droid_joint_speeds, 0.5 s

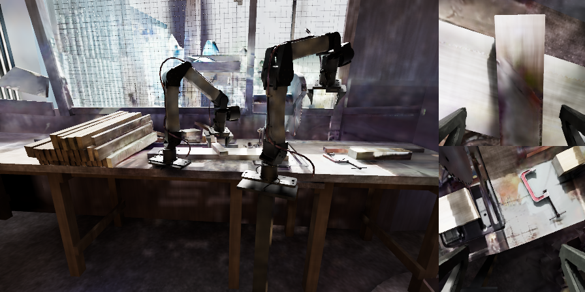R joints -40 86 101 -83 -17 -37, 273 -391 304, 47 0 -88, 1 -100 1, 90. L joints -40 92 55 -52 -15 -81, 231 92 66, 18 17 -97, 66 -75 -1, 89. Camera -741 -364 356, 88 40 -27, 42 -91 0

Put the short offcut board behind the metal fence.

[0.00, 0.00, 0.00, 0.00, 0.00, 0.00, 0.00, 0.00, 0.05, -0.06, 0.11, 0.00, 0.00, 0.00]
